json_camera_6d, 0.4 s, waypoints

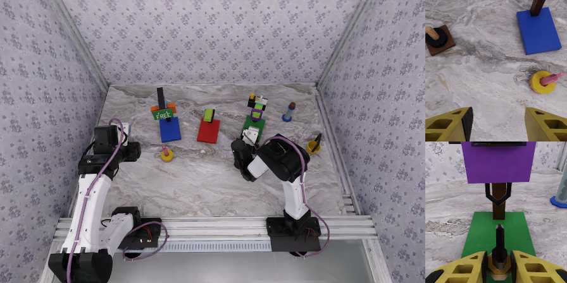R 175 -38 1060, 32 -70 64, 94 28 -18, 17. L -309 23 866, -2 -17 99, 100 -2 1, 43. Camera 957, -1 -50 -86
{"right": {"position": [0.175, -0.038, 1.060], "rotation": [0.052, -0.658, -0.751, 0.945, 0.276, -0.177], "gripper": 0.017}, "left": {"position": [-0.309, 0.023, 0.866], "rotation": [-0.022, -0.986, -0.167, 1.000, -0.025, 0.012], "gripper": 0.043}}

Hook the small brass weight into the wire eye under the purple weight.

{"right": {"position": [0.177, -0.047, 1.062], "rotation": [0.054, -0.653, -0.756, 0.945, 0.277, -0.172], "gripper": 0.003}, "left": {"position": [-0.309, 0.023, 0.866], "rotation": [-0.022, -0.986, -0.165, 1.000, -0.025, 0.012], "gripper": 0.042}}
